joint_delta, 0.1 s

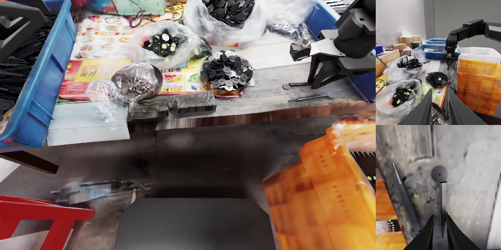R joints -103 56 112 -105 -77 44 69, 491 -260 14, 5 0 -100, 100 7 5, 17. L joints 76 -86 -80 118 84 -40 5, 427 207 190, 30 -95 1, -95 -30 -1, 21. Torso joints 200. Base. Camera 216 26 292, 50 1 -87, 1 -100 0

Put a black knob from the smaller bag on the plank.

R489500500500464512524501 L500500500500500500500501 B500500500
